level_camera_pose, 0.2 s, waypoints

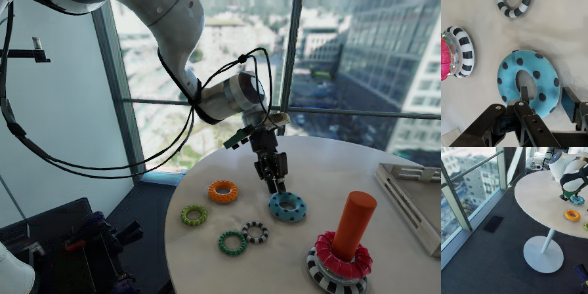R 156 392 484, 23 77 -60, -31 64 70, 42. Camera 432, 0 47 88, 100 0 0
R539598371523577440469564570042

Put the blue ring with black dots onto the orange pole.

R541603370526577442470564571041
